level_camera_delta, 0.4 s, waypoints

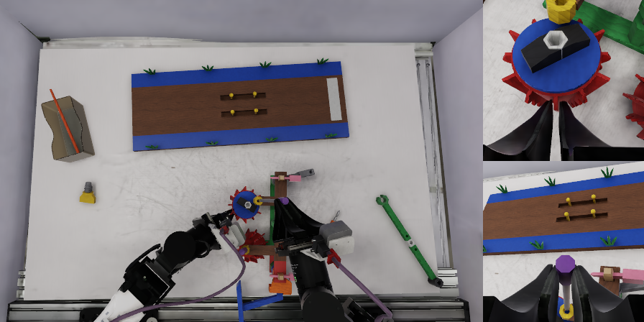R 86 581 -5, -21 14 97, 95 25 17, 12. L -21 739 -30, 74 45 50, 49 14 -86, 3. Camera 841, 1 99 13, 100 -1 0

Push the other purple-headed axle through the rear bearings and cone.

R499503500499500499488 L504503502500500500497
